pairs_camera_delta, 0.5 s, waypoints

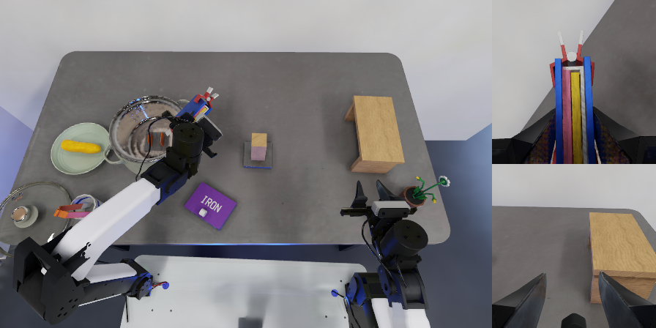R 306 51 696, 0 -77 64, 100 0 0, 44. L -135 -121 737, 0 -69 72, 59 58 56, 28. Camera 855, 0 -41 -91

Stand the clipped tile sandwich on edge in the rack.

R: position x=+0 y=+0 z=+0 grip=+1 | L: position x=-96 y=-27 z=-13 rotation rx=-19.0 ry=+13.2 rz=-26.7 grip=-28
